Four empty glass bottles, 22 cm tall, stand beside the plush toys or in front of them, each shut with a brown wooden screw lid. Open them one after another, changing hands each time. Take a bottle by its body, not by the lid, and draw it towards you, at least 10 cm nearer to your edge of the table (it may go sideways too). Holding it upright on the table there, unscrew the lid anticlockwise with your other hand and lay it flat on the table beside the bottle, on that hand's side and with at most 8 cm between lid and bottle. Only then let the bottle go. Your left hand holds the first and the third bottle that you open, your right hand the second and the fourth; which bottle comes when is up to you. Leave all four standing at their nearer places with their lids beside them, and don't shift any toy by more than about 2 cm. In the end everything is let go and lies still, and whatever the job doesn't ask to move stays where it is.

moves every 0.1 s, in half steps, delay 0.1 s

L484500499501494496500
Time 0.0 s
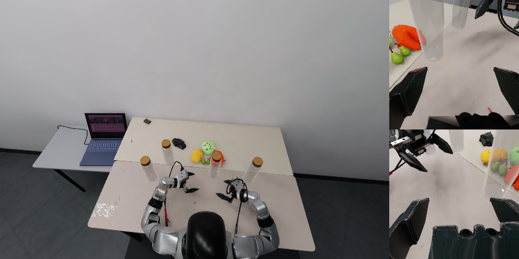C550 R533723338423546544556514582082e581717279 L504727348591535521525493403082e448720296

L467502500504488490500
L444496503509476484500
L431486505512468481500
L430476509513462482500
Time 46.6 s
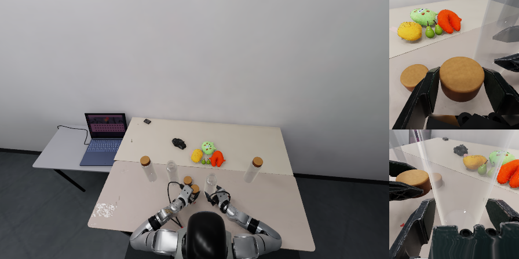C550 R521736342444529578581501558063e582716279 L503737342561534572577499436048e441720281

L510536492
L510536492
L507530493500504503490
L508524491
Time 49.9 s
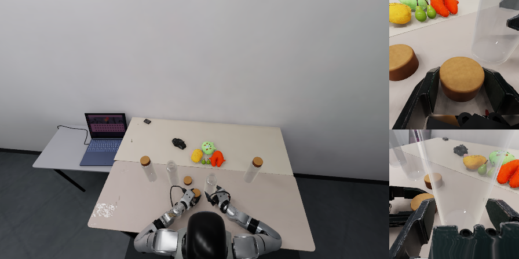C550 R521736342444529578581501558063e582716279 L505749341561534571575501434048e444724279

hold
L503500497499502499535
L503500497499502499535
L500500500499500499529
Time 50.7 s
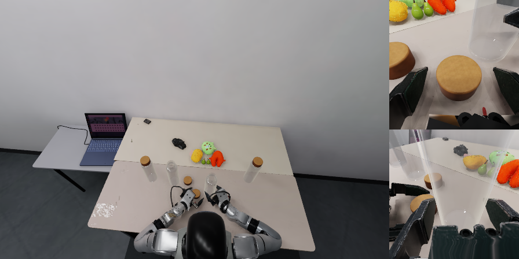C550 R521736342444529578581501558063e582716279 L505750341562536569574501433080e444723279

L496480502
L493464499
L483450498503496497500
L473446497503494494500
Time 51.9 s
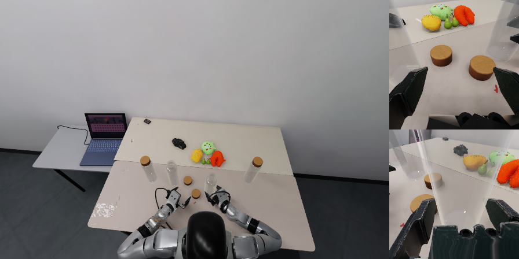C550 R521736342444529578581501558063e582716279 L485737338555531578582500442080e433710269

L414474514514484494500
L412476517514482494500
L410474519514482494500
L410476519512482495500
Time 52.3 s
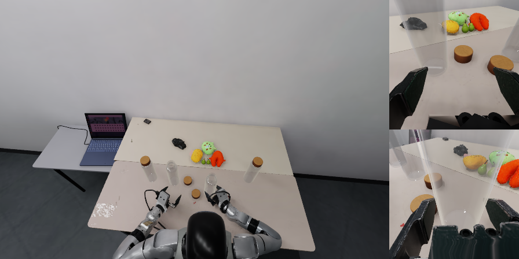C550 R521736342444529578581501558063e582716279 L471735338549525583586499449080e432706263

L408478519514482496500e503500481
L406478520514482496500e506506484
L408478519514480496500
L406476520514482496500
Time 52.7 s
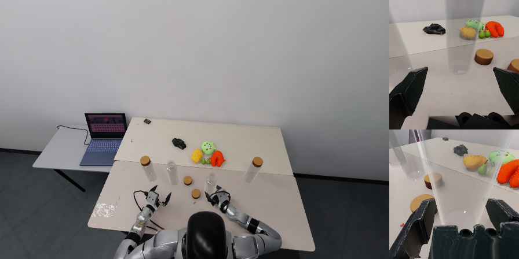C550 R521736342444529578581501558063e582716279 L456733341541517589591500458081e432706260

L408476522514482496500
L410478522514482496500
L433482515510486498500
L441484512508488500500
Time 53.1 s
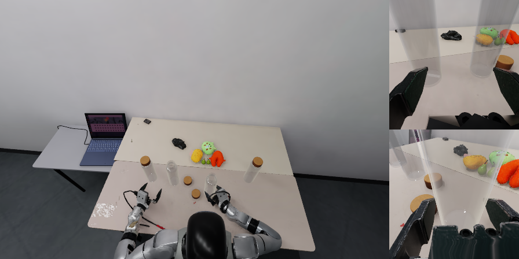C550 R521736342444529578581501558063e582716279 L445731344536512593593500464081e433707261

L447484511508488500500
L447482511510488498500
L452486508508490500500
L459486506508490500500
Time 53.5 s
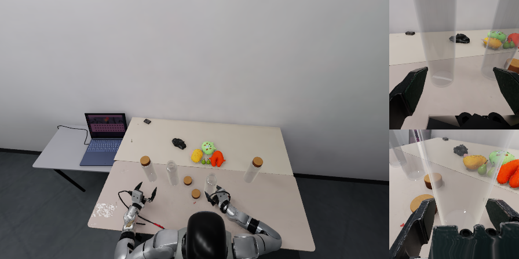C550 R521736342444529578581501558063e582716279 L438730345532509594595500468081e433708262

L462486506506490500500
L466486505506492500500
L466486505506492500500
L465484506507492501500
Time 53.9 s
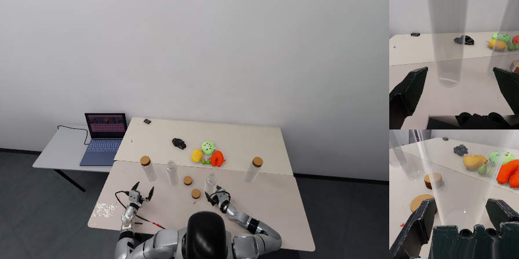C550 R521736342444529578581501558063e582716279 L435729345530507595595499470081e433709263

L468484506507492501500
L475486504506494500500
L482488502504494501500
L483488501504494501500
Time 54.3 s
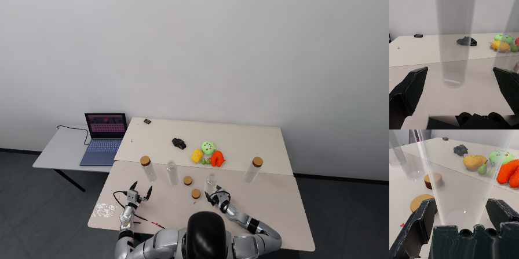C550 R521736342444529578581501558063e582716279 L432729346529506596596500471081e433709263

L485488502504494501500
L485488502504496501500
L485488502
L485488502504496501500
L485488502503494500500
L485488502504494501500
L485488502504496501500
L486486504
L485488502504496501500
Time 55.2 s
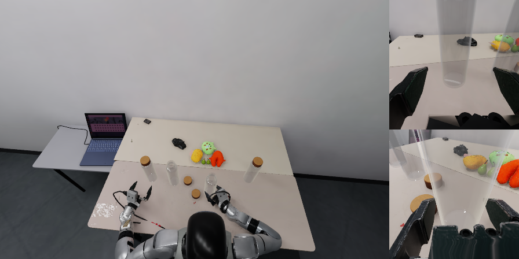C550 R521736342444529578581501558063e582716279 L432729346529505596596499471081e433709263

L485488502504494501500
L485488502504494501500
R501500499500500500520 L488486519504500501500
R503500497500500500520 L490484534504504501500
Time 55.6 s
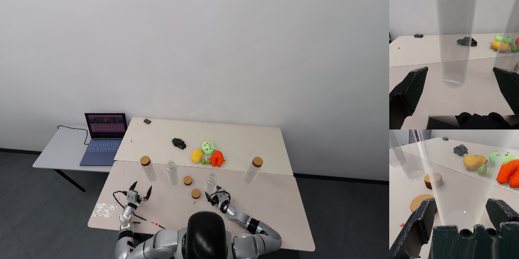C550 R521736342444529578581501558064e582716279 L432729346529505596596500471081e433710265

R516494479500496500517 L494488554503508500500
R524486465501494501500 L494492557500510500500
R524476462504492504500 L494496554499510501500
R507474477505494507500 L489504527
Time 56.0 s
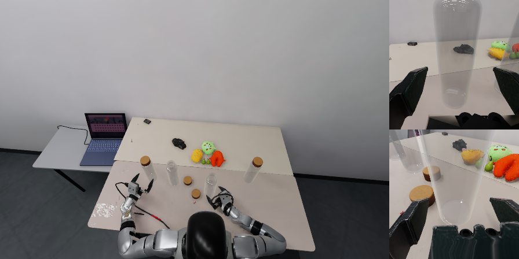C550 R526737337444532576581500559081e585712275 L434726357537501593593499463081e434712274

R506478484505496507500 L491504522497502503500
R506482484503496506500 L497500521499502501500
R510484482 L497494527501502501500
R506484484503496503500 L494498522501502501500
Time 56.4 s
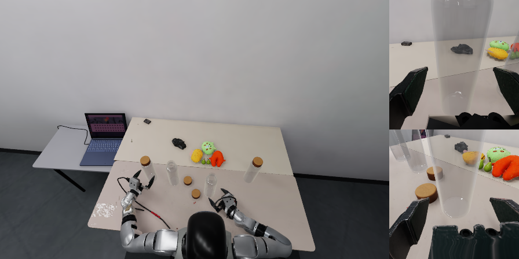C550 R528735335442531576580500560081e588708273 L435726361540502591591499460081e435712280

R504486487503496503500 L494498519
R504486490 L494496516500500503500
R504488490 L494494516500502503500
R505488488502496504500 L495494517
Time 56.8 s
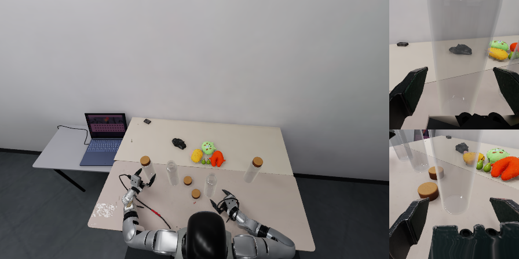C550 R530734333441530575579500561081e589705271 L437727364543503590590499457081e436713284

R504490490 L492496515501500501500
R503490494 L492496509
R500494497 L488494505
R499494499 L487492502
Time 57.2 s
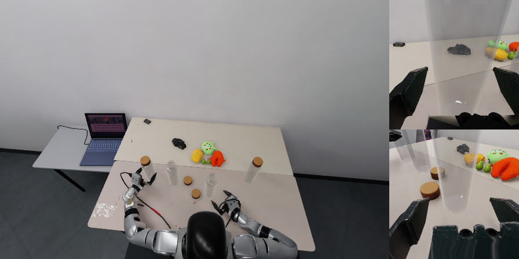C550 R530733331440529574578500563081e590703270 L437727366545503589589498455081e437713287

R499496499 L489490503
R499496499 L492488503
L492488503
L492488503
L492488503
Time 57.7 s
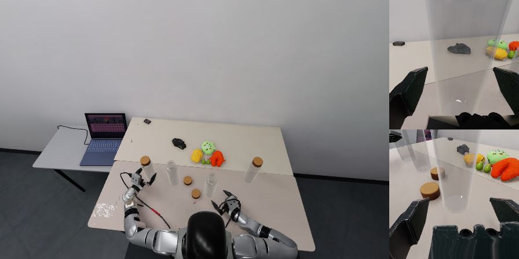C550 R531733331440529574578500563081e590703270 L437728366545504589589498455081e437713287

L490488502
L492488503
L492490503
L492490503
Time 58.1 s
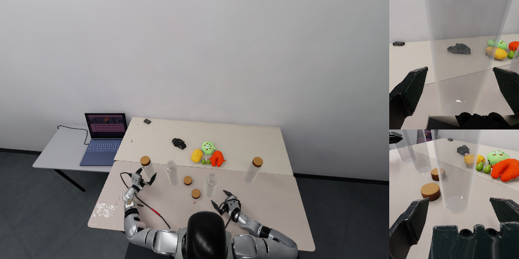C550 R530733331440528574578501563081e590703270 L437728366545504589589498455081e437713287

L492490503
L492490503504498501460
L492490503504496501460
L490490502503496500460
L493490502503498500460
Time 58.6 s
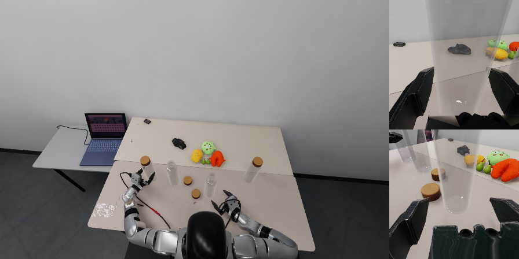C550 R530733331440528574578501563081e590703270 L437727366545503589589499455062e437713287

L493490502503498500460
L492492503501498501460
L492492503
L492492503
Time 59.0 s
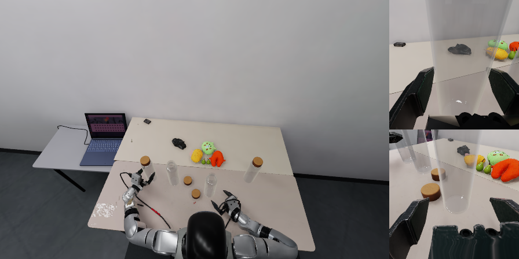C550 R530733331440528574578501563081e590703270 L437727366545503589589499455062e437713287

R491500486 L494482497
R483498471 L497474494503502500490
R464498457500492497500 L508468485503508500490
R448500447498486496500 L513460479503510497490
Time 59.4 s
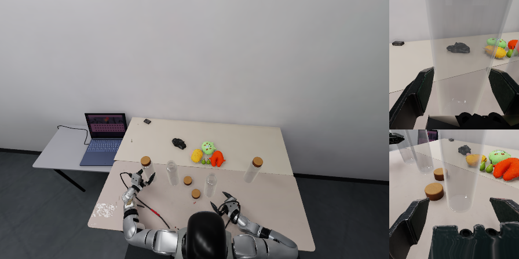C550 R528732328439529574578502563081e590703269 L438727365546506589589499454062e436712285

R432500453495474493500 L520462472504514498490
R421498459494466492500 L523464475508516497490
R446502473495474493500 L512468487510510498490
R445504477491476492500 L509470487511510499490
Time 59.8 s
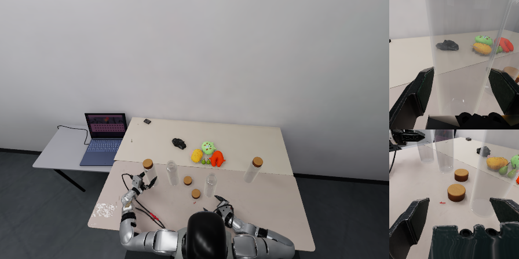C550 R517731322430531565568500574081e588707272 L442726359554508584584496446062e434710280

R435500485490472491500 L510470482511510499490
R436496488491472492500 L509470484511510499490
R438502488488476489500 L509468484511510499490
R435494495488480489500 L512470484511510499490
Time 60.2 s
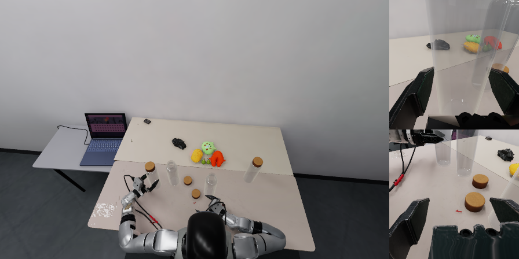C550 R505728320422535551554500584081e582713283 L445726355561507579579496439062e433710278

R426486498489478488500 L515472481510510498490
R434488505488486486500 L515472481510510498490
R437484510491494486500 L515470481511510499490
R438478515492498488500 L517472481511510499490
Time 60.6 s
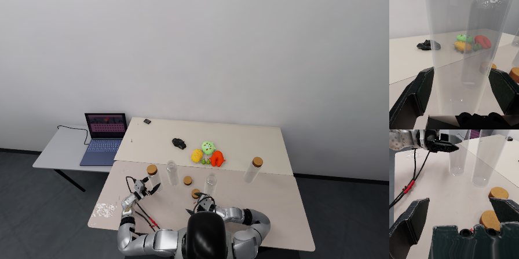C550 R493723321418539542545501589081e572715297 L449726351566507575575496434062e432709275

R442472520494506489500 L519472479510512501490
R443466524492514490500 L521474476510512501490
R443462524494516492500 L523474475510512498490
R448460528494524492500 L527474473510512498490
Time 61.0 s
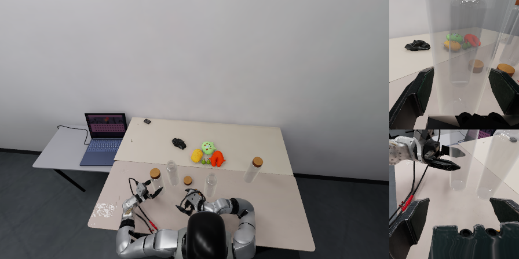C550 R481716324421544543548501588081e557712309 L453726345572507569569496428062e432708272

R449456530495530493500 L528474472510512498490
R452458527496530496500 L525476472511510499490
R456460528496534496500 L524482473511510499490
R462462527497536497500 L523488475510510501490
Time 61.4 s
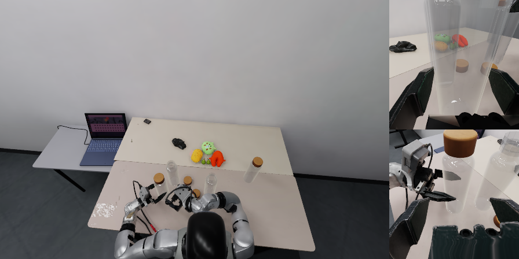C550 R471707328431547555563501578081e540704314 L460725338578506562562496422062e432707268

R469468523497532497500 L520494481507508501490
R476474524499530499500e443482489 L515498486507506501490
R479478524501526499500e448486486 L508500491507504501490
R480478522503524500500 L504502493506502500490
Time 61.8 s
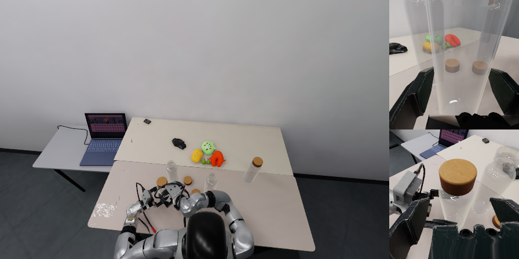C550 R466703330440549563573502568081e530700314 L463727335581506559559497419062e432708266

R487480523506522500500 L501500496506500500490
R489484515503514500500 L499498499
R491490513503510500500 L496500502
R489494515503508500500 L494502503
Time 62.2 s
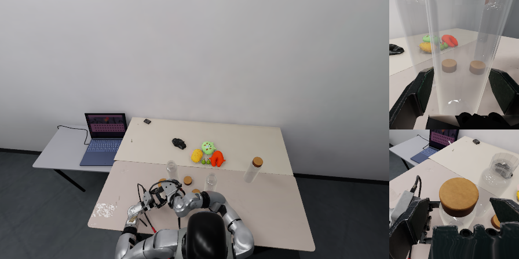C550 R464701333447549569580501560081e525698312 L464727334582504558558498418062e433709266

R487496515504508501500 L493502502
R485496514504508501500e479504487 L492504503
R488496511506506500500e479506487 L492504503
R493494507504504498500 L492504503
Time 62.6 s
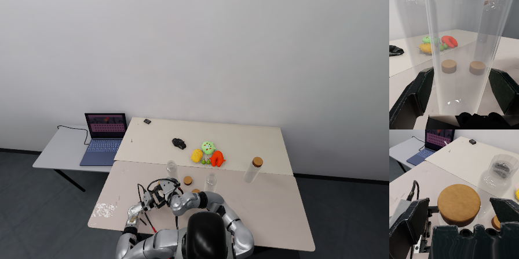C550 R462702335450549571582502557081e523698311 L465727334582503557557499418062e433709266

R499492507504504498500 L493504502
R497494500 L493504502
R496494499 L493504502
R496494499 L493504502
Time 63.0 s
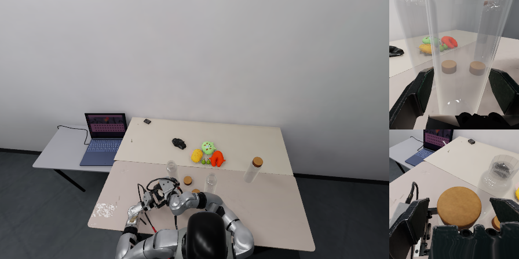C550 R462702336451549572583502555081e522699310 L465727334582502557557499418062e433709266

R496494499 L493504502
R496494499 L493504502
R496494499 L493504502
R496494499 L494502500
R496494499 L496502502
R497494497
R499494499
R499496499
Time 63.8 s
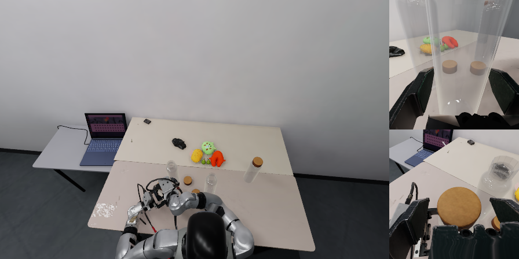C550 R461702336451548573583501555081e521699310 L464727334582502558558500418062e433709266

R499496499
R499496499
R499496499
R499496499
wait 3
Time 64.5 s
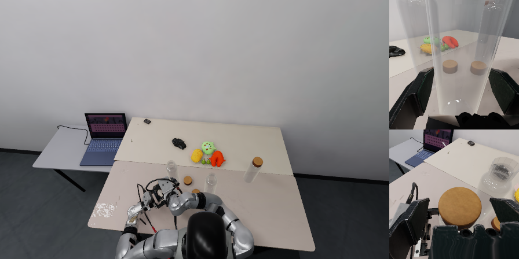C550 R461701336451548573583501555081e521698310 L464727334582503558558499418062e433709266

hold
R499500499500500500460
R496500499500500500460
R496500499500500500460
R500500500500500500460
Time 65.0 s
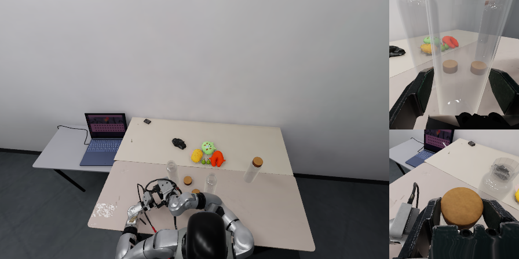C550 R461701336451548573583500556049e521698310 L464727334581503558558499418062e433709266

R500500500500492500460
R499500499500484500460
R496500496500470500490
R495502493499460501490
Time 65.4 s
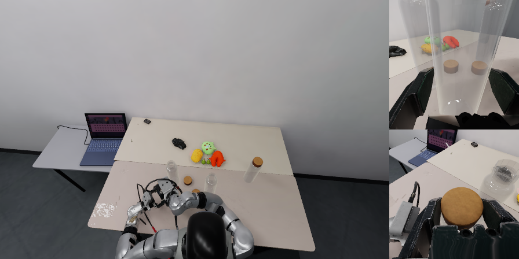C550 R460701336447547570580500560049e522698311 L464727334581503559559500419062e433709266

R497502492497454500490
R498502490499454499490e533506514 L503502497
R498502490499454499490e530502511 L503502497
R498502493499454499490
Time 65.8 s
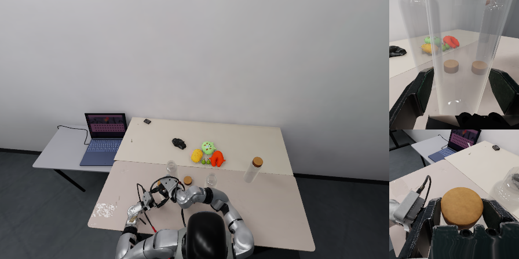C550 R460701335431547554562501578049e529698314 L464727334581503558558500419062e433709266

R497502492499452499490
R497502492499454499490
R498502493500454500490
R498502493500454500490
